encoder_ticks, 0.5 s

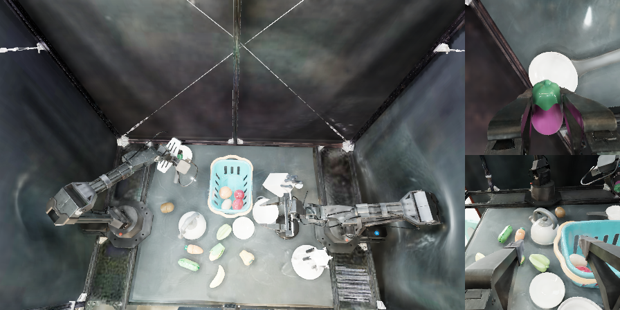R joints 1 -36 59 6 -11 -6, 0 -108 268, 0 98 -19, 100 0 0, 62. L joints 49 -16 36 7 44 78, 281 249 157, 37 -25 -89, -76 47 -45, 24. Camera -213 -3 1241, 42 1 -91, 2 -100 0
2059,1635,2715,2117,1919,1983,62,2600,1864,2461,2125,2548,2930,24

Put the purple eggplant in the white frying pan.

2059,1635,2715,2117,1919,1983,63,2629,2005,2348,2165,2676,3113,0
